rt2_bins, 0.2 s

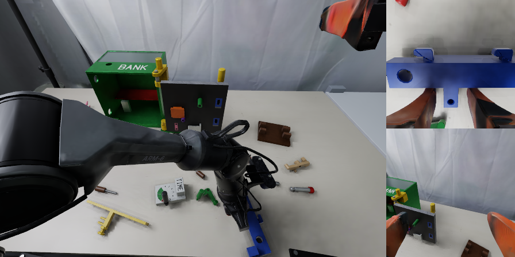R 236 -226 434, 94 25 -22, 26 -97 2, 99. L 178 -118 21, 3 -21 -98, -99 -17 1, 35. Camera -14 -12 481, 72 0 -70, 0 -100 0

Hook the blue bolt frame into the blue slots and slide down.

0 128 128 128 128 128 128 0 128 128 127 128 128 128 165
